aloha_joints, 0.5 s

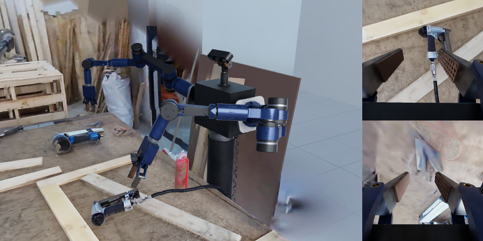R joints -21 0 -39 120 88 117, 399 -879 116, 1 -1 -100, -39 92 -1, 49. L joints -14 42 -66 78 -66 161, 668 261 186, 44 -16 -88, -30 -95 3, 62. Torso joints 30. Base. Camera 1162 1272 841, -55 -76 -34, -81 58 0
[-0.238, 0.734, -1.155, 1.369, -1.156, 2.808, 0.82, -0.370, -0.001, -0.675, 2.099, 1.528, 2.036, 0.65, 0.030, 0.000, 0.000, 0.000]

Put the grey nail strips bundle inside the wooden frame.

[-0.238, 0.734, -1.155, 1.369, -1.157, 2.808, 0.85, -0.582, 0.062, -0.713, 2.262, 1.357, 1.964, 0.64, 0.030, 0.000, 0.000, 0.000]
